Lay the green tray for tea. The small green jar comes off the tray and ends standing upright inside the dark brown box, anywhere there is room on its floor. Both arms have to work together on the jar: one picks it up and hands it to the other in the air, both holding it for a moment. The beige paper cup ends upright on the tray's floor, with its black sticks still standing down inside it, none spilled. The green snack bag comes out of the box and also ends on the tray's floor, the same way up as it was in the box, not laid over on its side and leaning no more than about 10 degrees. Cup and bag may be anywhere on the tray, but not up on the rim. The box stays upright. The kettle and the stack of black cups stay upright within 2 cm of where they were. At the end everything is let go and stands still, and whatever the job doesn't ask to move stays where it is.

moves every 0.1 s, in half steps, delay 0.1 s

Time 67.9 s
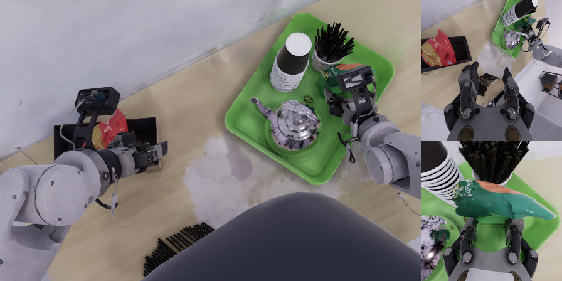C575 R571763355470547583594500534061e625673266 L472703302545577544588453492050e408660204

hold
hold
R500502500500500500522
R500500500500500500522
R500500500500500500516
hold
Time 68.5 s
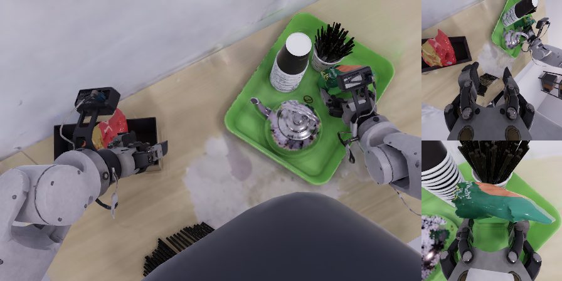C575 R571764356470547583594500534080e625673266 L472703302545577544588453492050e408660204

hold
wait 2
R505482487
R511462472
R517442460
R520434452
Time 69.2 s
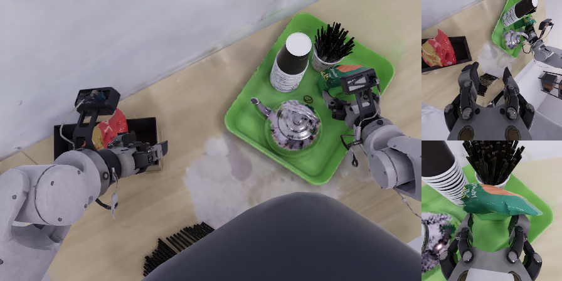C575 R572759352470546583594500534081e629667267 L472703302545577544588453492050e408660204

R515416459
R512400468
R504390478
R497402480499492497500e441330647
R494440483498492495500
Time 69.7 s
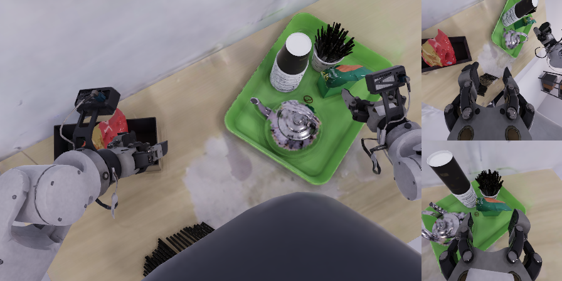C575 R577735345472545585595502531081e635641277 L472703302545577544588453492050e408660204

R490482488496490492500
R498498495
hold
hold
hold
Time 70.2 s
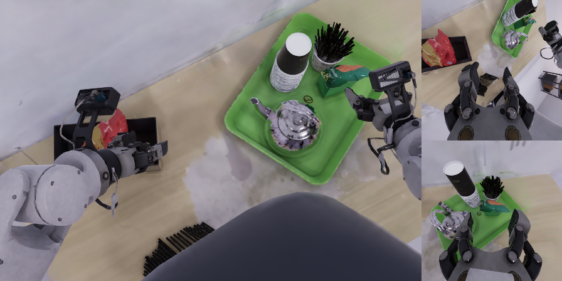C575 R576730343469547583594500535081e627628290 L472703302545577544588453492050e408660204

hold
hold
hold
hold
hold
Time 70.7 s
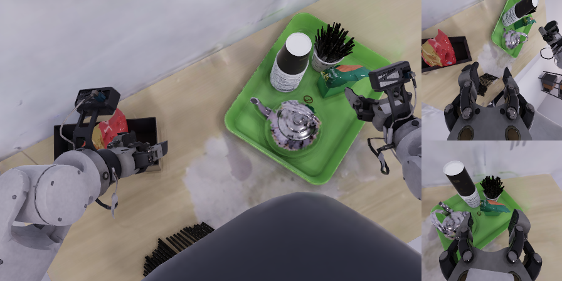C575 R576730343469547583594500535081e627628290 L472703302545577544588453492050e408660204

hold
hold
hold
hold
hold
